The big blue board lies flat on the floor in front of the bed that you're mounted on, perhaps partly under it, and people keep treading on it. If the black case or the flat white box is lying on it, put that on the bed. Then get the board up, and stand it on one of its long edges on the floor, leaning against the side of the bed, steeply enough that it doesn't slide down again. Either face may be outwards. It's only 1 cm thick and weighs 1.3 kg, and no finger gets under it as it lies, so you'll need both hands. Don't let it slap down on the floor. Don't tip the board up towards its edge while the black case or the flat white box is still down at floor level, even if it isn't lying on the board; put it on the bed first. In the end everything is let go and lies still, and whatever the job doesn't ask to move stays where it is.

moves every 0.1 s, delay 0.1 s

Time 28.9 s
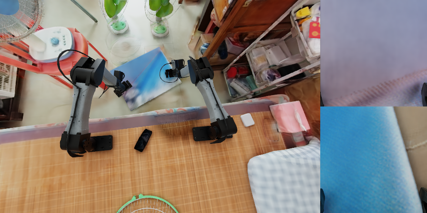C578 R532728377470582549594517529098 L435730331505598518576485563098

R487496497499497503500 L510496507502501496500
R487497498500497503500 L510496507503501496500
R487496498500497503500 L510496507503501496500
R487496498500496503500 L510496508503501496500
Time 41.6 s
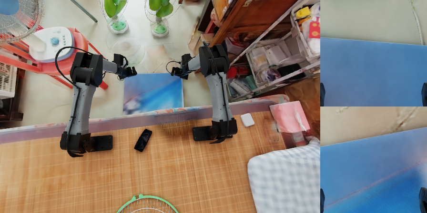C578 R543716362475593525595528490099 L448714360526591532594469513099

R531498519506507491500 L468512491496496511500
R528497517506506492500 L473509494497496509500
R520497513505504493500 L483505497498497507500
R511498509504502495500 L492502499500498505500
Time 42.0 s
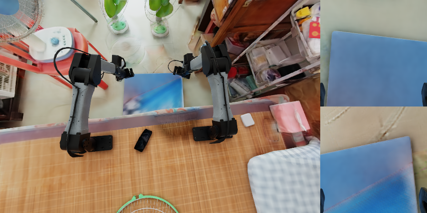C578 R550716365481594529596524485099 L440717357518594529596477517099

R503498506502500497500
R501498503 L501499502
R499499502 L502499501
L502499501
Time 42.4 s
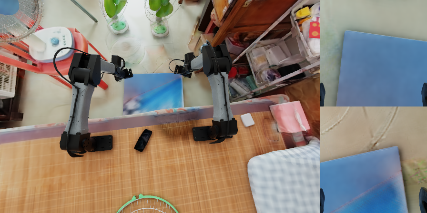C578 R551716367484594532596522484099 L439718357514595529596480518099

R498500499 L502499501
L502499501
L502499500
L502500499
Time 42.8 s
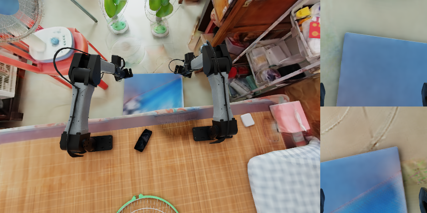C578 R551716367484593532596522485099 L439717358514594530596480518099

L502499499
R500501498 L502499500
R500501498 L502498501
L502498502
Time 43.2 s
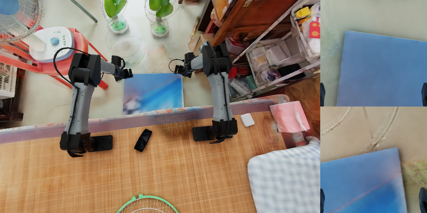C578 R551716367484594531596522485099 L439718357515594530596479518099

L502498501
L501498501
L501498502
L500498502
L500498502
R501510499 L499507504
R501520498500501499500 L498515507503500500500
R501527498 L498522509503499500500
R502527497500501498500 L497527503
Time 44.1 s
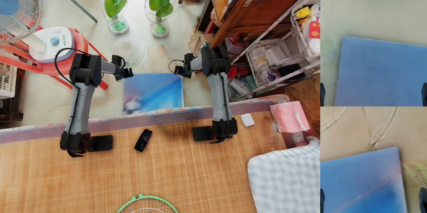C578 R552720366484594530597521485099 L439719360515593533596479518099

R501519501 L497525499
R500512505 L497519499
R499508508503501499500 L498514502
R499507508 L498512502
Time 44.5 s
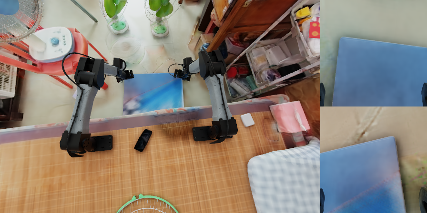C578 R552727365485595529597520484099 L439725360515593532596479518099

R499506505 L498512500
R499507503 L497513497
R498507503 L497514497
R498507504 L497515497
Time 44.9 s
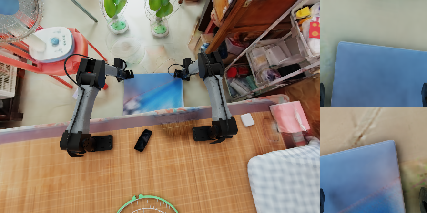C578 R552729366486594530597520484098 L439727360515593533596478518099

R499510501 L497515497
R499510498 L497512497
R499510496 L497510497
R499510493 L497507498
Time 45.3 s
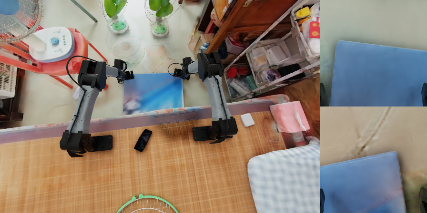C578 R552729368486594532597520484098 L439729360515593533596479518099

R499510493 L497506498
R499510493 L497507498
R499510493 L497507498
R499510493 L498506497
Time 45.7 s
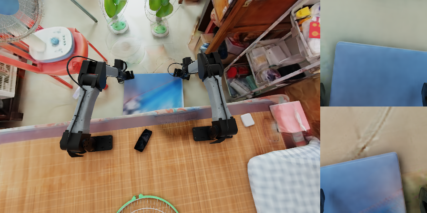C578 R552729368487594532597519485098 L439729361515593533596478518098

R500510493 L498506495
R500510493 L499506494
R500509493 L499506494
R500509493 L499506495
R500510493 L499505495
R500510493 L500505495
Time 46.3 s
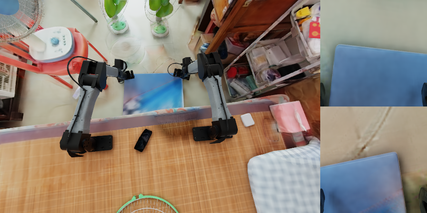C578 R552729368487594532597519485098 L439729361515593533596478518098

R495505496 L505502498
R489500498 L510499501
R489500498 L509499502
R485500498 L513498502
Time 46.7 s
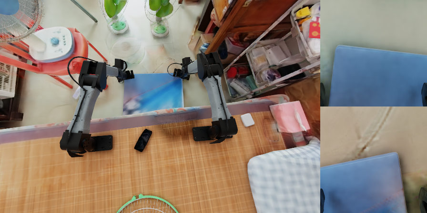C578 R551729368487594532597518485098 L439729362514593533596479519098

R483499498 L516498501
R486499498 L516498500
R487499498 L518497500
R488499499 L518496501
